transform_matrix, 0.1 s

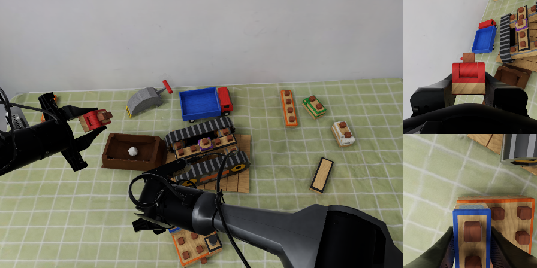R 206 98 67, 16 5 -98, 38 -92 1, 31. L 344 236 248, 72 -47 -51, -69 -35 -64, 31. Camera 13 -3 711, 54 5 -84, 1 -100 -5
right matrix: 0.908 0.384 0.165 0.206 0.381 -0.923 0.054 0.098 0.173 0.014 -0.985 0.067; gripper: 0.031
left matrix: -0.120 -0.688 0.716 0.344 -0.809 -0.351 -0.473 0.236 0.576 -0.636 -0.514 0.248; gripper: 0.031

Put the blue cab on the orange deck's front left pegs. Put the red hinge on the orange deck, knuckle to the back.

right matrix: 0.909 0.384 0.164 0.206 0.381 -0.923 0.050 0.098 0.170 0.017 -0.985 0.066; gripper: 0.017
left matrix: -0.121 -0.686 0.718 0.344 -0.809 -0.352 -0.472 0.236 0.576 -0.637 -0.512 0.248; gripper: 0.017
